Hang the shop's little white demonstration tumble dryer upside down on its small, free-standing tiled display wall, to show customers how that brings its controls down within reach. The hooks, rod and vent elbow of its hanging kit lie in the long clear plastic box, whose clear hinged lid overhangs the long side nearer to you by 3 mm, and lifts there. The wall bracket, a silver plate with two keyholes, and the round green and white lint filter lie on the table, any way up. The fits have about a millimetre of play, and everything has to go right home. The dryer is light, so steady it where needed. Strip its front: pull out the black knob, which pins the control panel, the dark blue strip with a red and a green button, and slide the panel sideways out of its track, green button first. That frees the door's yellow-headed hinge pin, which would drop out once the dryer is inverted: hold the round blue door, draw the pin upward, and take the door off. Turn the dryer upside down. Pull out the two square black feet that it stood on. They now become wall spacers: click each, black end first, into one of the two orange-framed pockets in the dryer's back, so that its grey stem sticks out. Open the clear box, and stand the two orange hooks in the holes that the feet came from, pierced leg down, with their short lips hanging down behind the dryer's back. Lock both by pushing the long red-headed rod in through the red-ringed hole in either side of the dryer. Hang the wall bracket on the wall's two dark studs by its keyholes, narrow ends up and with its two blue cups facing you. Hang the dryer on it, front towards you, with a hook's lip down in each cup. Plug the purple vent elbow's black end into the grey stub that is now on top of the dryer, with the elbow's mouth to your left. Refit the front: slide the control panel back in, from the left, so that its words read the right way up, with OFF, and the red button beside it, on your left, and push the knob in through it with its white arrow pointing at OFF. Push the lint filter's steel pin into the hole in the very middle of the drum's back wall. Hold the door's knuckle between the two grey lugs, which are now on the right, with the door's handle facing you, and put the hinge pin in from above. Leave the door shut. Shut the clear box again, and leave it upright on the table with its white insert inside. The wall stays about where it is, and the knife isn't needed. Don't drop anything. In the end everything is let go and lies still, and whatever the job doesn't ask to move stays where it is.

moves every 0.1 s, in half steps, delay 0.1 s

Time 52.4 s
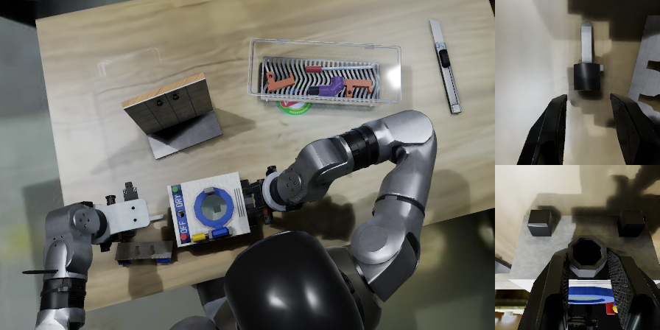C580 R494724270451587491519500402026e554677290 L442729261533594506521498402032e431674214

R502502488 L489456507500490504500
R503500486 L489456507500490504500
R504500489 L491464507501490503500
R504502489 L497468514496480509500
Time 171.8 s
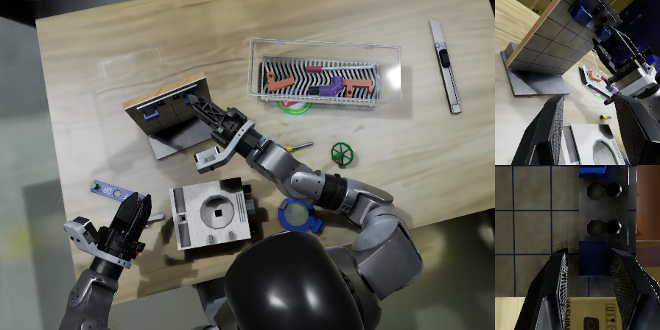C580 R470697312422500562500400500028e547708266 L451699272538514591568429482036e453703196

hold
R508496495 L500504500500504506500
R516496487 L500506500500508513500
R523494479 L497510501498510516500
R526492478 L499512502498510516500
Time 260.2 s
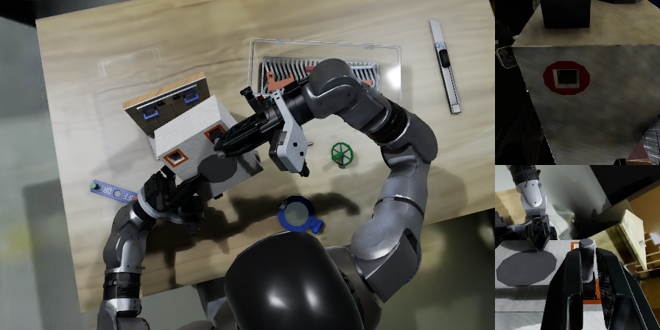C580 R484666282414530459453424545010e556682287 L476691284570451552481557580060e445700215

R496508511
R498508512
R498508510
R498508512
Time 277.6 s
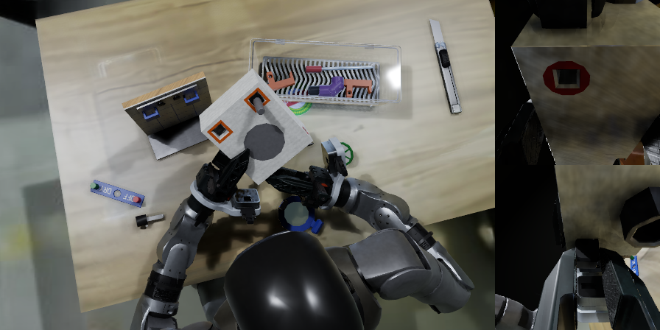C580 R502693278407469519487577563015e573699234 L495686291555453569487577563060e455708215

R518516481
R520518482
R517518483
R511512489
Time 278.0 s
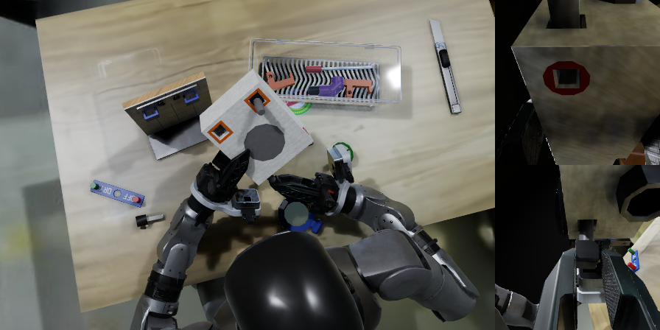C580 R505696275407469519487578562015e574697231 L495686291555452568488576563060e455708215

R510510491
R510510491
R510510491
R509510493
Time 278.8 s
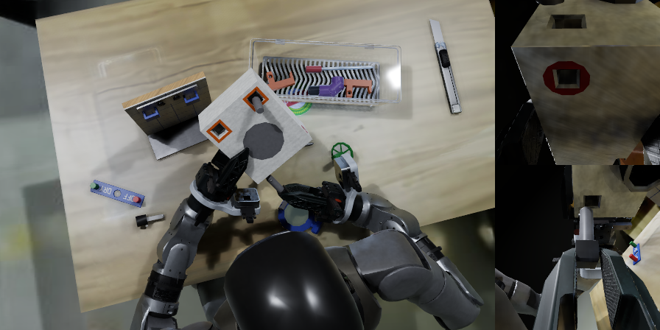C580 R508698272407468518485577562015e575695229 L495686291554453569487577563060e455708215

R504506501
R503506503
R503506503
R500506504
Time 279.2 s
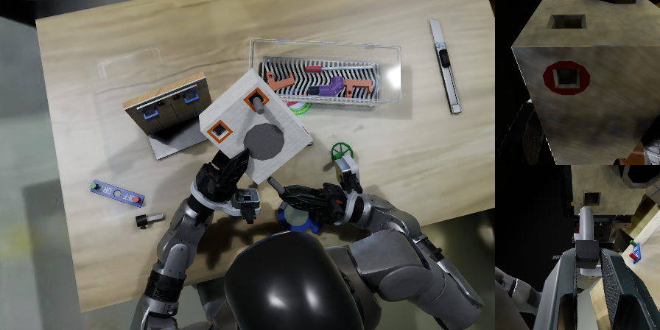C580 R508698271407468518485577562015e575695228 L495686291555452569487577563060e455708215

R500504504
R500504504
R500504504
R500504504
R500504504
R501504503
R501504503
hold
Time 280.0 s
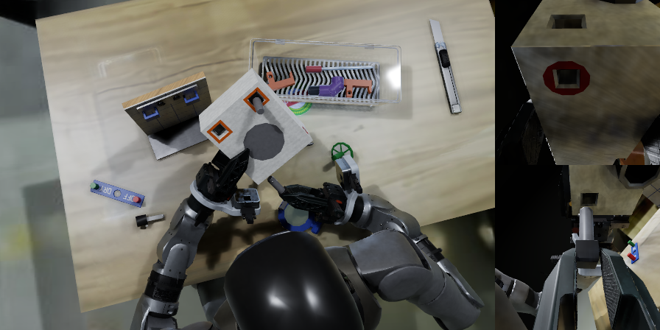C580 R508699272407468518486577562015e574695228 L495686291555452569487577563060e455708215

hold
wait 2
R527512497503504493490
R554526492503510486490
R547524494503508486490
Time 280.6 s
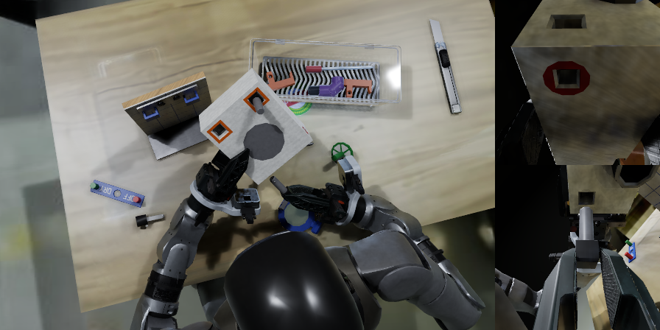C580 R511700271407470520489577562015e575694227 L495686291555452569487577563060e455708215

R553518507503512482490
R563518515503516474490
R559518514501516475490
R563512519503518475490
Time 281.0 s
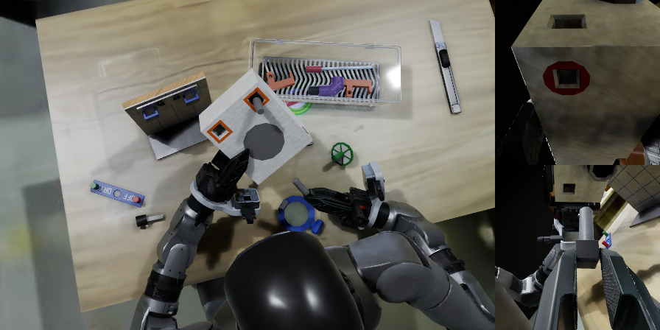C580 R520705271405483526504577564015e578687224 L495686291555452569487577563060e455708215

R571514522503518474490
R563514519502516477490
R566514523505518476490
R573516521504520472490
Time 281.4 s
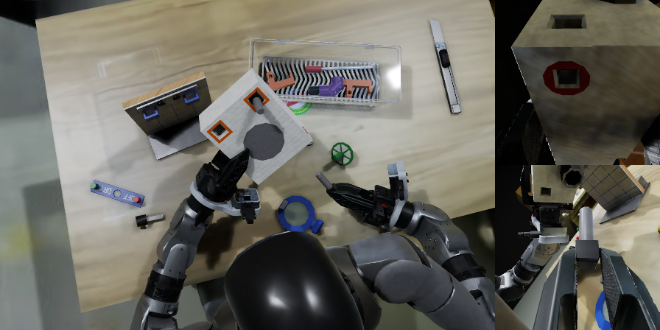C580 R531707274406496535520574564015e580682222 L495686291555452569487577563060e455708215

R566514518503518475490
R567514521503518474490
R575516522502520471490
R568514519502518473490
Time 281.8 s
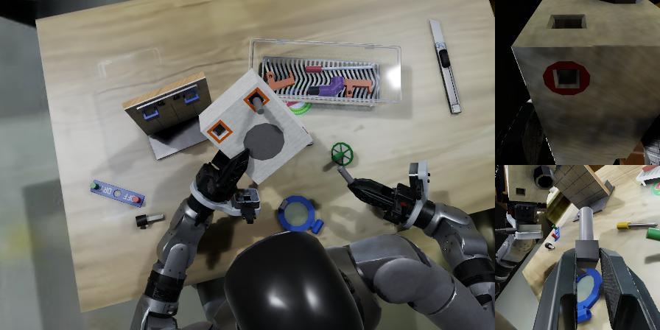C580 R541710277411509544537569562015e581678220 L495686291555452569487577563060e455708215

R571516520502520473490
R579518523503522469490
R572516518502518471490
R575518517503518469490
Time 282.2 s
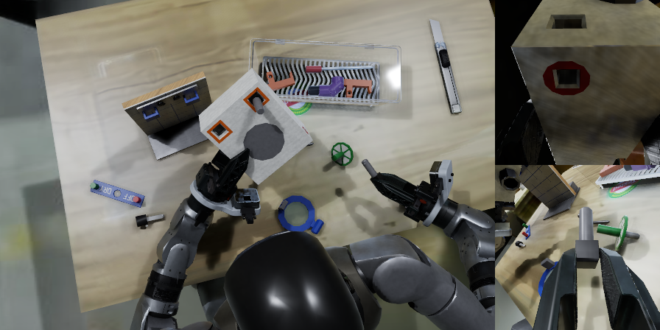C580 R552713280418521553553562557015e581676220 L495686291555452569487577563060e455708215

R580520519502520467490
R573516517502518471490
R577516516501518468490
R583518518502522467490
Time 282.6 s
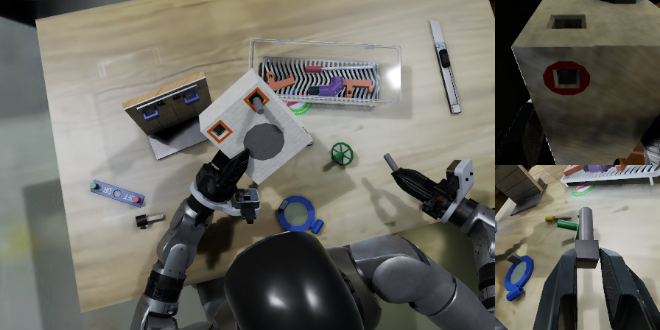C580 R563716283428532561567552552015e581675220 L495686291555452569487577563060e455708215

R575514517502518471490e500504500
R577514516503520469490
R585516519502522467490
R576512514500520470490
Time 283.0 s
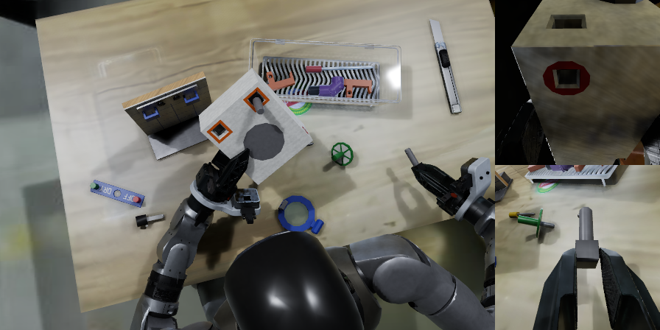C580 R574720285440542568580540546015e582676221 L495686291555452569487577563060e455708215

R579510517503520469490
R587512520504520467490
R577510516502518471490
R580510515501520468490
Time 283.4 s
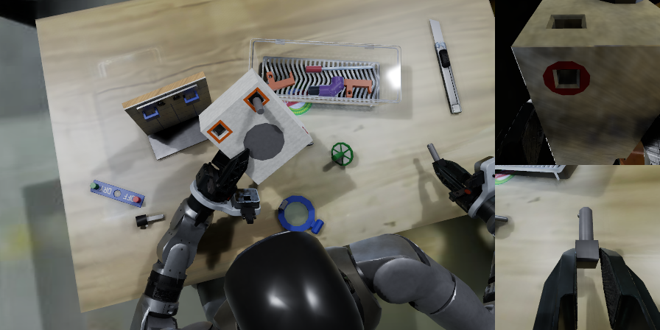C580 R585723288455550574589527537015e582677222 L495686291555452569487577563060e455708215

R580508515503520469490
R577506516503518469490
R569510511503516475490
R557512508501512479490
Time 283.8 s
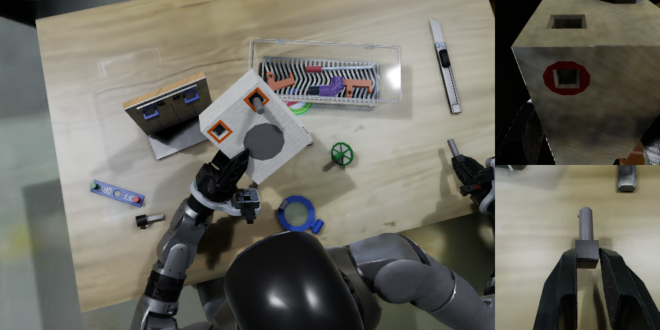C580 R595726291469555578595513528015e582679224 L495686291555452569487577563060e455708215

R548512507503512482490
R542510503499510485490
R532504501500506489490
R524506498499504491490
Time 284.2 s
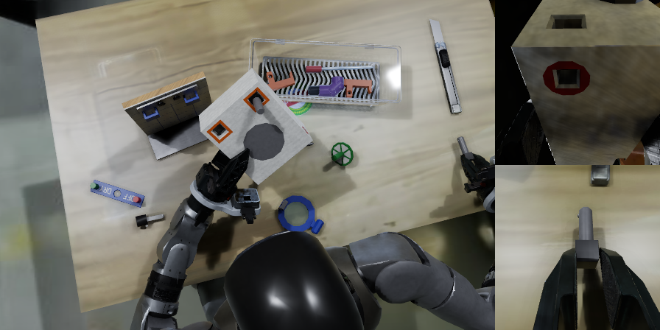C580 R600729292477556579597506524015e582681226 L495686291555452569487577563060e455708215

R518506498500504494490
R515506499502504494490
R516506497
R516508497
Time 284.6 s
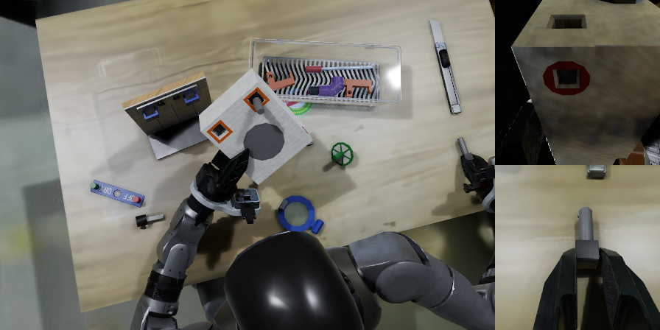C580 R601731292478556580597504524015e582683227 L495686291555452569487577563060e455708215

R516508497
R515506495
R515506493494504498490
R514506490494504498490
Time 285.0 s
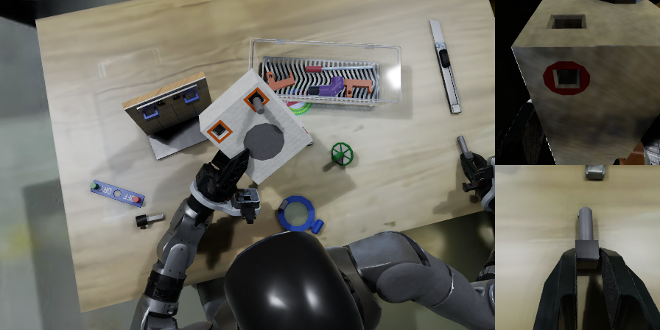C580 R601732293478554581597502524015e582684228 L495686291555452569487577563060e455708215

R514506492494504498490
R514504492496504499490
R512504492494504498490
R512504492494504498490
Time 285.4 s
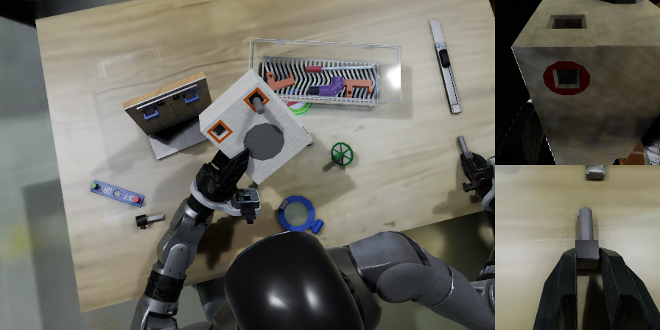C580 R601732293478554581597502525015e582684228 L495686291555452569487577563060e455708215

R514506492494504498490
R514506492494504498490
R514506490494504498490
R512504492494504498490
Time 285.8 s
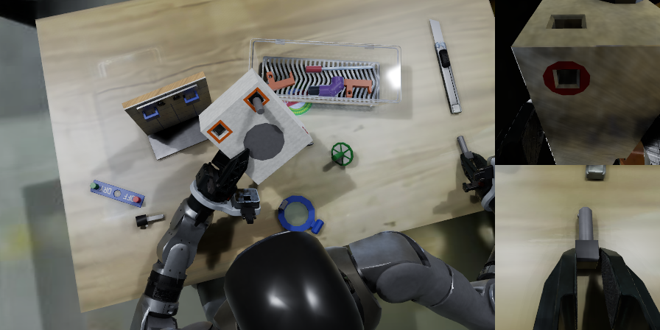C580 R601732293478555581597502525015e582684228 L495686291555452569487577563060e455708215

R512504492494504498490
R514504492494506498490
R514504490494506498490
R514504490494504498490
R514504490496504500490
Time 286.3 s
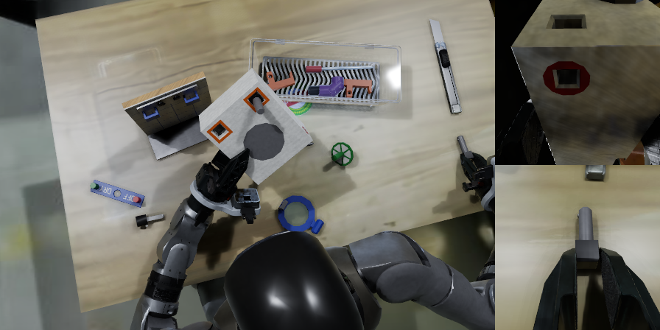C580 R601732293478555581597502525015e582684228 L495686291555452569487577563060e455708215

R514506490496504500514
R514504490494504498514
R514504492494506498511
R512502492496504499500
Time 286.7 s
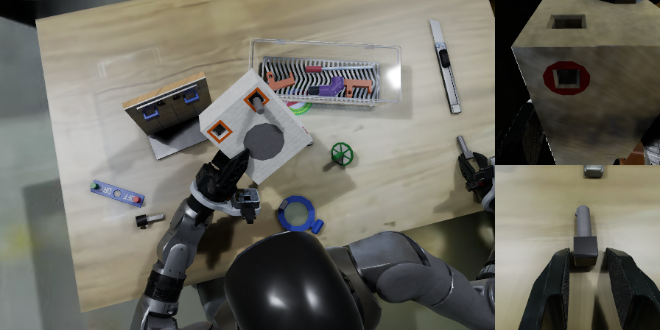C580 R601732293478555581597503524026e582684229 L495686291555452569487577563060e455708215

R512502492496504499500
R514502492496504499500
R514502492496504499500
R514502492496504499500
R514502492496504499500
R514502492496504499500
R514502492496504499500
R514502492496504499500
R514502492496504499500
R514502492496504499500
R511502493496504499500
R513502494496504499500
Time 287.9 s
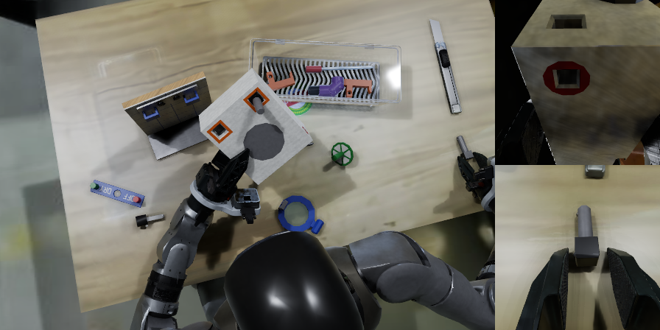C580 R601732293478555581597503525027e582684229 L495686291555452569487577563060e455708215

R514502492494504498500
R514502492494504498500
R514502492494504498500
R514502492496504499500
R514502492496504499500
R512502492497506497500
R511502493497504497500
R514494486 L498506495501502515490
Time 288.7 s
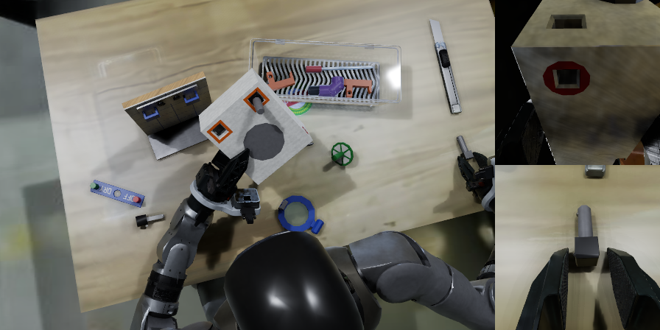C580 R601732293478555580597503525027e582684229 L495686291555452569487577563060e454708215

R515486478 L496512492499506532490
R516480474 L496514488501510543490
R514472480 L499512487501510543490
R514464486 L498510489501508537490
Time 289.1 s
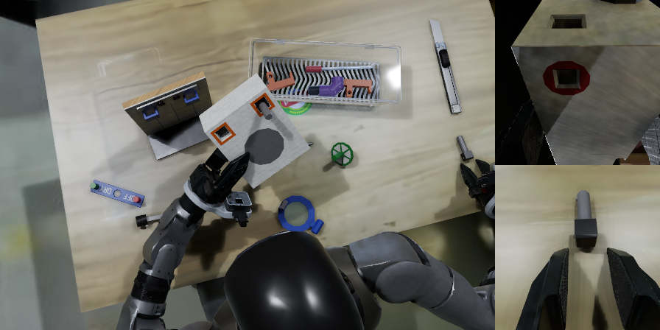C580 R602732289479558578597503524027e582682226 L494688289565463566477574564060e449705215

R514462486502502501500 L496508492500504530490
R514460486501500503500 L495506496500504523490
R514462486 L493506495500502522490
R509464504495492507500 L491508495500504528490
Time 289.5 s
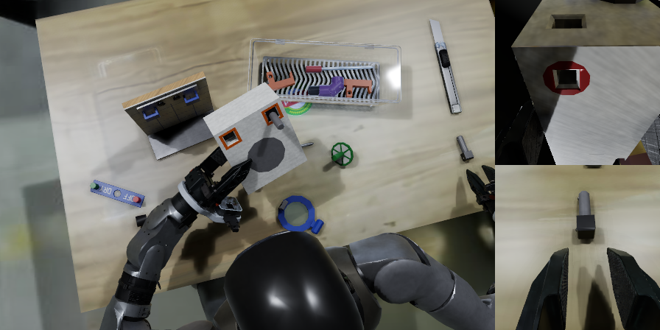C580 R603728285477559577597505525027e583678224 L494690288574475563468569565060e444700215

R504466518488486510500 L491508495503504533490
R507472522486486510500 L491506496501504530490
R507480522481488510500 L491508496501504530490
R508484524476486508500 L489510496502504535490
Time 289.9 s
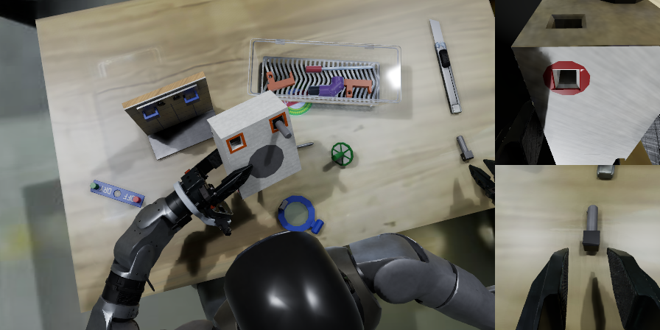C580 R602724288466564569593512534027e585675229 L494692286580489559460563567060e441696215

R507486522481490506500 L488510498502502529490
R508492520476492502500 L488510498501502530490
R508498520472492500500 L486510497502502535490
R508496520477492498500 L485506499501500530490
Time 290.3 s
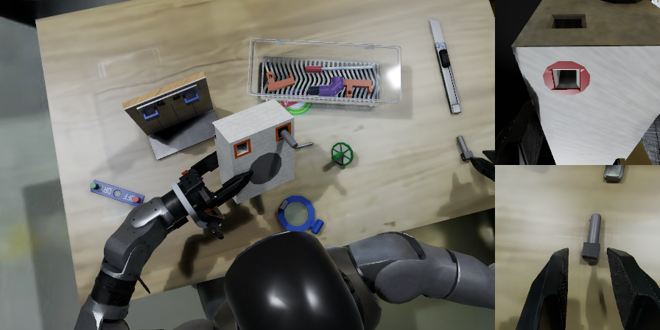C580 R601722292458571556589521540027e588672239 L493694284583504555452555569060e438692216

R511500511474496495500 L485508499502500529490
R509502510471496491500 L485508501501500530490
R508502514473496492500 L484506503502500529490e485464507
R508504512472498489500 L484508503501500530490e486464508
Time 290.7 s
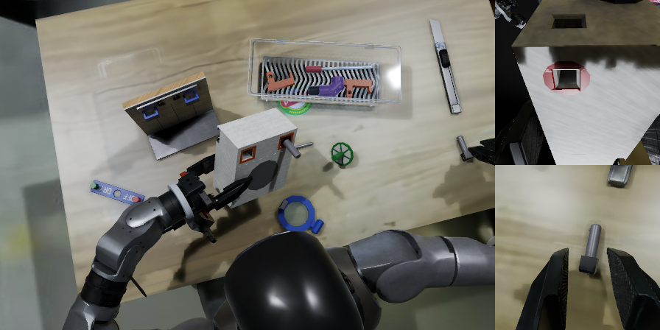C580 R601722296456580541587526542027e588670249 L492696282583519552446545571060e435687217

R512506507471500487500 L487512500501502530490
R512502509471500485500 L487510500500502528490
R511504506473502481500 L485512501501500530490
R510506502472504479500 L482512502501498532490
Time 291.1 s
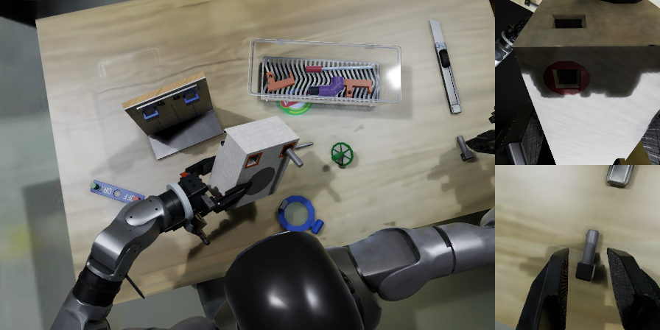C580 R601723298460588527587527540027e586669257 L491698281582533548443535574060e433681219

R507502505475504480500 L482512502501500530490
R506500507477506481500 L482512504500500528490
R507500505480506480500 L479512505503498527490
R507500503481506478500 L479510505502496529490
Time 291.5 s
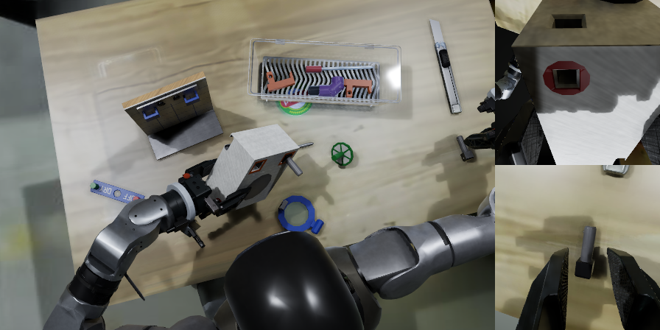C580 R600725299469594514591524535027e584668262 L491699279577546544441526576060e432678221

R506498502485506482500 L480508508502496524490
R505494504488508481500 L482506508502496522490
R505494504487508478500 L483508506502498522490
R502492507487508478500 L483508506503498527490
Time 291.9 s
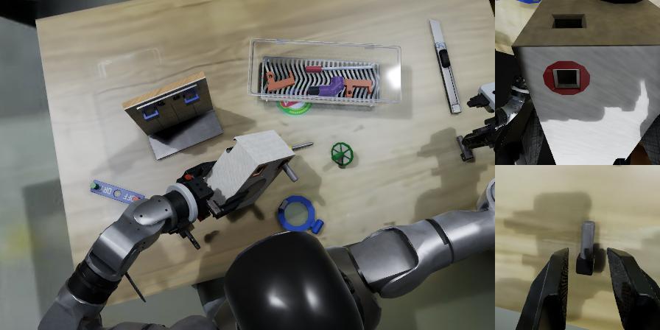C580 R600725298479598504594518529027e583666264 L489701278571556542440517578060e432675223

R504494506490508481500 L482506508502498522490e498476512
R506494500489508479500 L482506508502496522490
R506492500490510475500 L483508506500496522490
R506490502490510475500 L483508504502498524490
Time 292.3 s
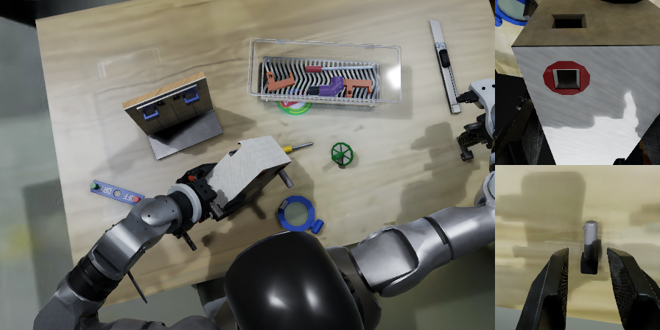C580 R599726298489599497596511525027e582666266 L488703277564566540441508580060e432672225

R505490504493508478500 L485506507503496520490
R507490505497506486500 L486502510501494513490
R511490504500504489500 L486498514502492505490
R510488508503502493500 L488496515504492501490
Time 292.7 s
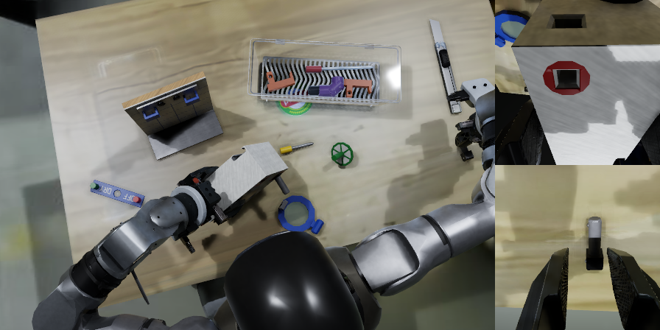C580 R598726298497600491598504521027e582665268 L488704275558572538443503582060e432670228

R508488512504500495500 L487494517504492500490
R507488511 L487494517504492500490
R508488512 L487494519504492501490
R509488510 L487494519504490501490
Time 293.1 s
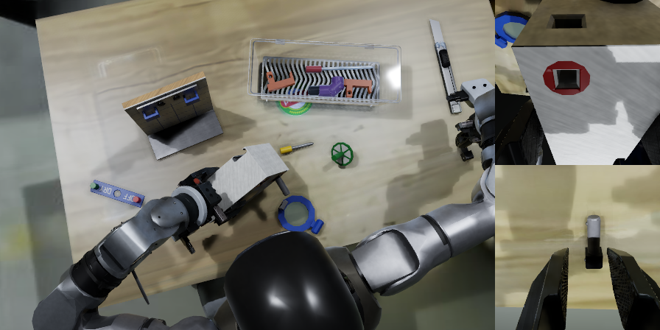C580 R598726297498600491598503520027e582665268 L488704275558573537443503582060e433670228

R508488512504500495500 L487494519504490501490
R508488514504500495500 L487494517504492500490
R508488512 L487494517504492500490
R509488510 L487494519506492500490
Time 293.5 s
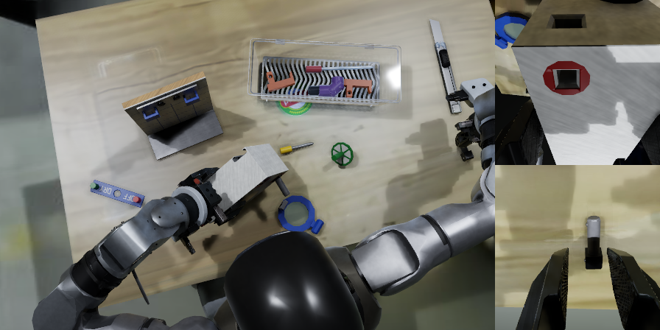C580 R598726298499600491598503521027e581665268 L488704275558573537443503582060e433670228

R510490508 L486494520506490500490
R509488510 L486494520506490500490
R509488510 L486494520506490500490
R508488512505500498500 L486494520506490500490
